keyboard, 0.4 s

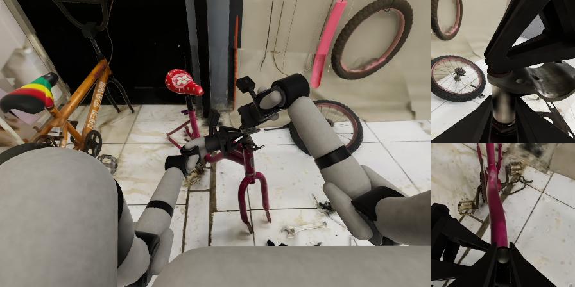R 81 453 530, -32 79 53, 86 1 50, 12. L 77 497 513, 95 -5 32, 29 -27 -92, 21. Base. Camera 923, -2 73 69, 100 3 0

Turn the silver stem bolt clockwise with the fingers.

R> a1 r2 w2 z14 L> d2 s1 z19
